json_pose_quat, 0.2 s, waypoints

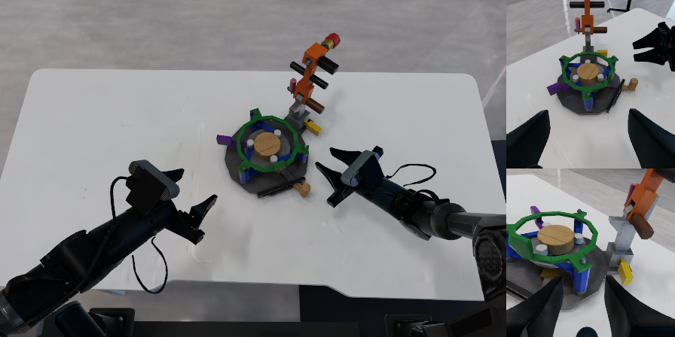R 346 -138 109, 66 66 -36, 73 -67 9, 35. L 230 116 235, 67 -52 -53, -62 -79 0, 69. Camera 2 1 852, 40 2 -92, 2 -100 -1
{"right": {"position": [0.346, -0.138, 0.109], "rotation": [0.193, -0.744, -0.354, -0.533], "gripper": 0.035}, "left": {"position": [0.230, 0.116, 0.235], "rotation": [0.158, 0.828, -0.285, 0.457], "gripper": 0.069}}

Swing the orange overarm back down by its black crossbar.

{"right": {"position": [0.390, -0.144, 0.159], "rotation": [0.186, -0.694, -0.392, -0.575], "gripper": 0.036}, "left": {"rotation": [0.157, 0.828, -0.286, 0.456], "gripper": 0.070}}
